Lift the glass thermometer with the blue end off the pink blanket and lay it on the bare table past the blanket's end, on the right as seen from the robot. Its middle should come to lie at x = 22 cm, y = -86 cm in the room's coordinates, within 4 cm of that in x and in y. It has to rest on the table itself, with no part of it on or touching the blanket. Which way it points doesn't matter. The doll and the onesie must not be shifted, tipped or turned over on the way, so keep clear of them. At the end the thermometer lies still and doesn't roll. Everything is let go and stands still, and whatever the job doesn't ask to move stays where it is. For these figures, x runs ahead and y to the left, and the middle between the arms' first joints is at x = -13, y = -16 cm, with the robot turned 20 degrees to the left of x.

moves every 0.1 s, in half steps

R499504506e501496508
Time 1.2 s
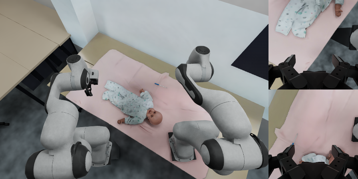C563 R582733382499600503505504400085e587649261 L423736369499600499508499400085e433651252

R492514521500506500500e501486529
R484532546500510500500e502474561
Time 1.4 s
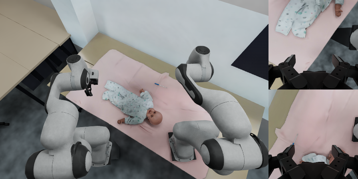C563 R582733383499600504504504400085e587649262 L423736369499600499508499400085e433651252

R471558574498518500500e501460604
R457588598496524501500e497450650
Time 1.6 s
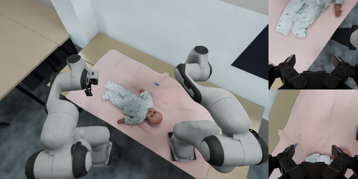C563 R581736387499600506500506400085e587647267 L423736369499600499508499400085e433651252

R444616616494528501500e493448689
R435644625492532501500e485456721
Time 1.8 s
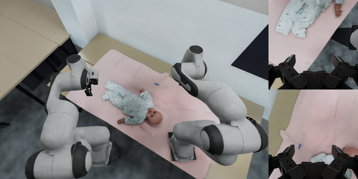C563 R577743395500600506494506400085e587644277 L423736369499600499508499400085e433651252

R426666626492534501500e476474739
R421684619492536501500e467496748
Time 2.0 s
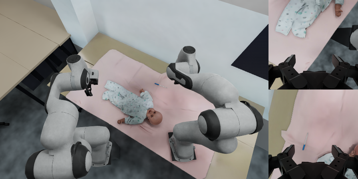C563 R572754403500600505486505401085e586642292 L423736369499600499508499400085e433651252

R422694605492536501500e458518742
R424696589492536501500e452538727
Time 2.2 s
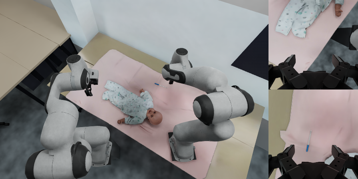C563 R567767409500600504477504403085e583642308 L423736369499600499508499400085e433651252

R432688570494534501500e452554705
R438670555494530501500e455560673
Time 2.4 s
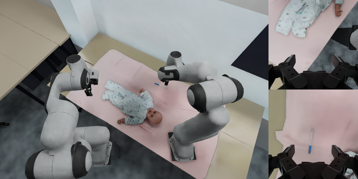C563 R563781413501600503470503405085e580645321 L423736369499600499508499400085e433651252

R451640540496524501500e461558637
R467598529498518502500e470546596
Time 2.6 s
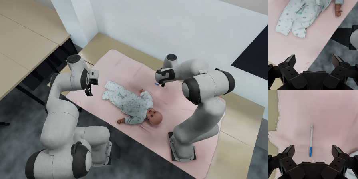C563 R559791415501600501465501406085e577649331 L423736369499600499508499400085e433651252

R478558523500512502500e482530558
R487528516500510502500
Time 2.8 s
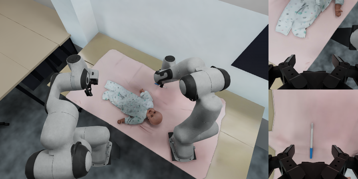C563 R558795416501600501464501407085e576651335 L423736369499600499508499400085e433651252

R492510513502508502500
R492506509
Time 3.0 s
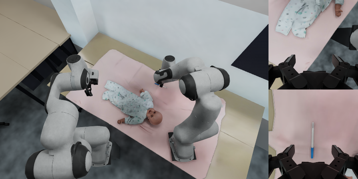C563 R558795417501600501462501407085e576651336 L423736369499600499508499400085e433651252

R493506505
R493508503
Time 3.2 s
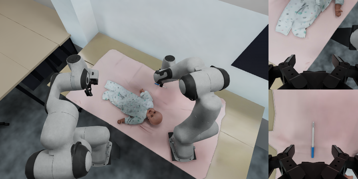C563 R558795417500600501462501408085e576651336 L423736369499600499508499400085e433651252

R493508503
R496508501
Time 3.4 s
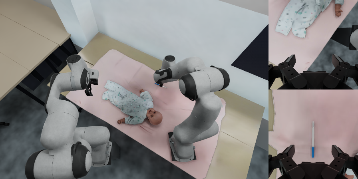C563 R558795417500600501461501408085e576651336 L423736369499600499508499400085e433651252

R496508501
R498506502
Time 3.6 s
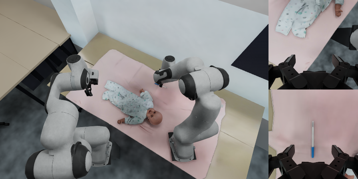C563 R557796417500600501460501408085e576652336 L423736369499600499508499400085e433651252

hold
hold
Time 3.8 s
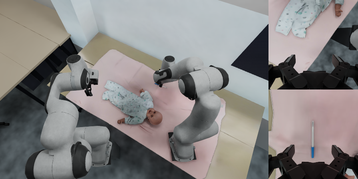C563 R557796417500600501460501408085e576652337 L423736369499600499508499400085e433651252

hold
hold
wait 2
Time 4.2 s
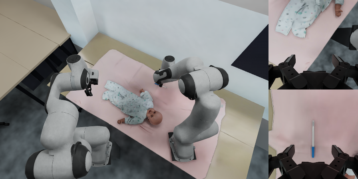C563 R557796418500600502460501408085e576652337 L423736369499600499508499400085e433651252

R500528500500500498479
R500558500500500498479
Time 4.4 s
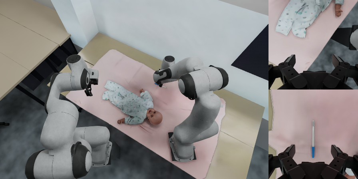C563 R557797418500600502460502408078e575652338 L423736369499600499508499400085e433651252

R500556500498500498481
R502558500498498498473
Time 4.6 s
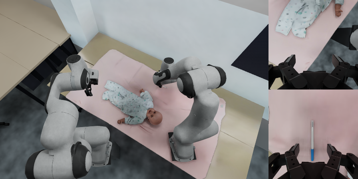C563 R557802417500600501460501408064e574654341 L423736369499600499508499400085e433651252

R503550505500498500482
R503536507500498500472
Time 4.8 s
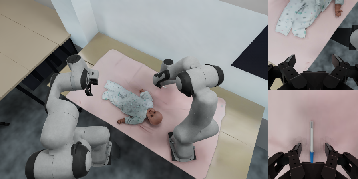C563 R557806417500600501460501408050e574656343 L423736369499600499508499400085e433651252

R503526507500498500481
R503516507500498500484
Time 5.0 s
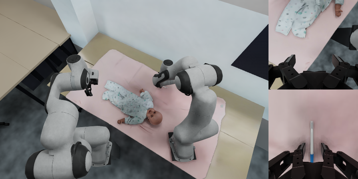C563 R557808417500600501460501408036e573657345 L423736369499600499508499400085e433651252

R503510507502498500493
R503506505502498500482
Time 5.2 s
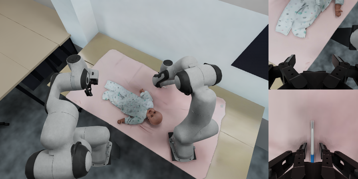C563 R557808418500600501460501408028e573658346 L423736369499600499508499400085e433651252

R504504503500498500488
R504502503500498500490
